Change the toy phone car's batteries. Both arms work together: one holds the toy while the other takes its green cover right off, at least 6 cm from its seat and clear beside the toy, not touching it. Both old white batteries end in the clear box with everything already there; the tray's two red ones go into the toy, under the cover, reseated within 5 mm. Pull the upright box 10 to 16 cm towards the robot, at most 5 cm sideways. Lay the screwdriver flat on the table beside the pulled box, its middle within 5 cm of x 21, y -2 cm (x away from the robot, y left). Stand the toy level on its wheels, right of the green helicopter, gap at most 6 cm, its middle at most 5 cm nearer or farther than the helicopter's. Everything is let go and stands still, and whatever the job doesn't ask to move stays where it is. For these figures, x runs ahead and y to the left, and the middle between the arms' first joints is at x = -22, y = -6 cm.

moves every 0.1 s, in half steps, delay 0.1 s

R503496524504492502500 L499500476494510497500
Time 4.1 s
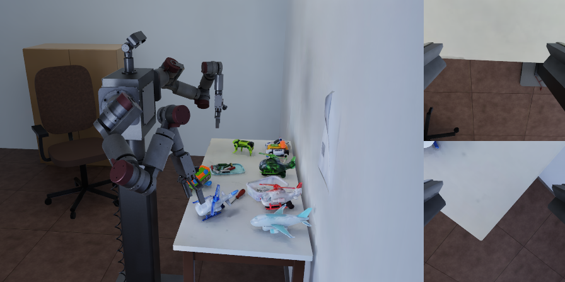C521 R485688580530596499553483417083e444645538 L510689810498600499491499400082e489642851

R505492548508484501500 L503498453487520495500
R510484589515468504500 L502500413479536490500e502494500
R512478621519456506500e562492535 L501500381472550487500e504498496
R513478635523454505500e560490535 L500498375470554487500
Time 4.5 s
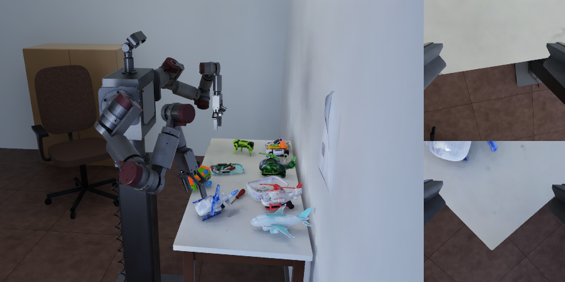C521 R486686593525596511567491427083e451647543 L510689796502599487469488406082e489643849

R513480631523454505500 L501498371468554487500
R509490634518468502500 L499498369468552487500
R505498636516478498500 L499498367468552487500
R501506635513484494500 L499500369468552487500
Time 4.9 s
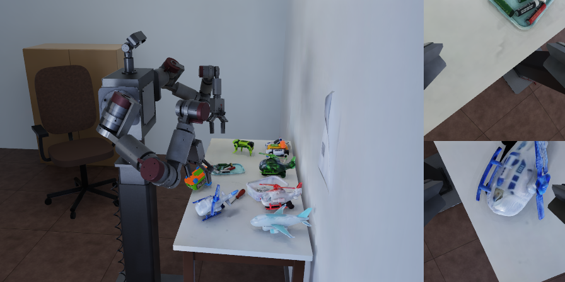C521 R487684620516594530585503447083e463648554 L509688768501593463430474433082e491648842

R497514635511492493500 L499500369468554487500
R495518637511492491500 L496502372469554489500
R495518635513492490500 L494502376469552489500
R493520636513492492500 L491508382467554490500
